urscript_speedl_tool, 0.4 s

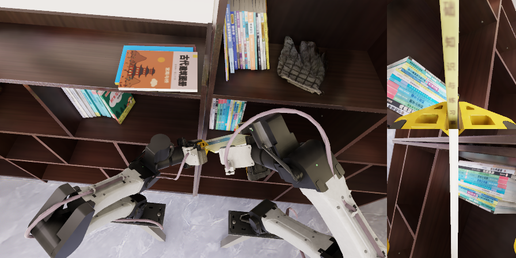R 158 580 282, -19 82 54, -22 -57 79, 94. L 52 702 345, 90 20 39, 21 57 -79, 5. Camera 950, 1 86 51, 100 -2 0

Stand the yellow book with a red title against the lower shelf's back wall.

speedl(in_tool([0.002, 0.009, 0.136, 0.00, 0.02, -0.01]), a=5) # right
rq_move(156) # right
speedl(in_tool([0.000, 0.000, 0.000, 0.00, 0.00, 0.00]), a=5) # left
rq_move(255) # left
